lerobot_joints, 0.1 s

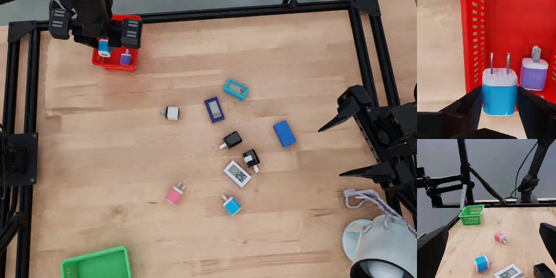R joints 16 1 2 1 -1 3, -58 -226 220, -25 97 2, 96 25 -8, 80. L joints 45 114 88 -71 -6 -38, 253 223 84, -1 15 -99, -14 -98 -15, 28. Camera -129 1 722, 21 -2 -98, -8 -100 0
{"right_j1.pos": 16.0, "right_j2.pos": 0.6, "right_j3.pos": 1.8, "right_j4.pos": 0.8, "right_j5.pos": -0.5, "right_j6.pos": 3.3, "right_grip.pos": 100, "left_j1.pos": 44.9, "left_j2.pos": 113.6, "left_j3.pos": 88.3, "left_j4.pos": -70.5, "left_j5.pos": -5.8, "left_j6.pos": -38.4, "left_grip.pos": 35}

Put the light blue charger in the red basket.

{"right_j1.pos": 16.0, "right_j2.pos": 0.6, "right_j3.pos": 1.8, "right_j4.pos": 0.8, "right_j5.pos": -0.5, "right_j6.pos": 3.3, "right_grip.pos": 100, "left_j1.pos": 44.9, "left_j2.pos": 114.2, "left_j3.pos": 85.5, "left_j4.pos": -67.0, "left_j5.pos": -5.8, "left_j6.pos": -38.2, "left_grip.pos": 0}
